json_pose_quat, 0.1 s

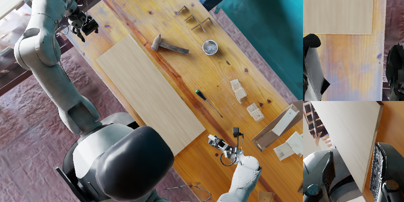R 406 -222 60, -16 86 -48, 7 -47 -88, 35. L 236 540 317, 1 -55 -84, -100 -2 0, 59. Camera 177 44 1456, 8 7 -99, 77 -63 2
{"right": {"position": [0.406, -0.222, 0.060], "rotation": [0.509, -0.856, -0.070, 0.053], "gripper": 0.035}, "left": {"position": [0.236, 0.540, 0.317], "rotation": [0.200, 0.685, -0.669, 0.205], "gripper": 0.059}}

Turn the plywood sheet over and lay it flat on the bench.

{"right": {"position": [0.394, -0.226, 0.114], "rotation": [0.515, -0.853, -0.070, 0.046], "gripper": 0.055}, "left": {"gripper": 0.060}}
